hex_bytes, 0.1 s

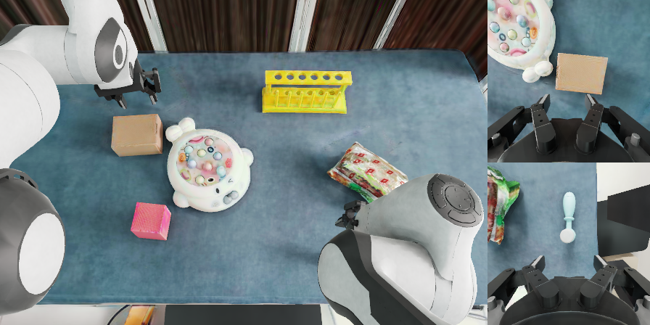R 187 720 137, -17 98 2, -16 -1 -99, 85. L -260 734 493, 2 100 -3, -98 1 -18, 61. Camera 862, 0 91 41, 100 1 0

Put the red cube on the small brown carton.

7428068218027E280700079B85E8237EE7EB85146A
